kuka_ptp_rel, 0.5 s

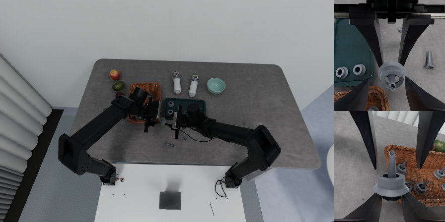R joints 42 87 44 14 -29 -36, 262 35 152, 24 87 -43, 95 -11 30, 21. L joints -31 79 67 -46 25 64, 259 65 187, 18 -61 -78, -95 10 -30, 40. Camera -185 22 953, 54 0 -84, 2 -100 1

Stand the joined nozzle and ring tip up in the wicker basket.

R: GRIP(0.0)
L: PTP_REL {A1 0.56, A2 -0.08, A3 -0.17, A4 0.19, A5 1.35, A6 -0.07}
L: GRIP(40.5)
